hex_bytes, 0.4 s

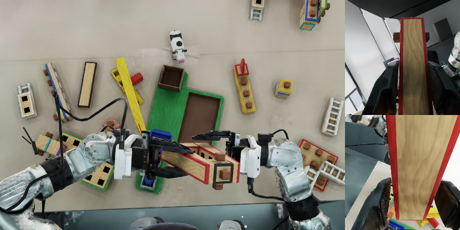R 46 703 150, -99 -11 -1, 4 -42 91, 50. L 22 626 116, 91 -36 -23, -6 41 -91, 31. Camera 928, 0 95 31, 100 0 0

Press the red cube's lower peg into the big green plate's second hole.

8078008047F27F87F9FFF8017FA7FF800800800FFF
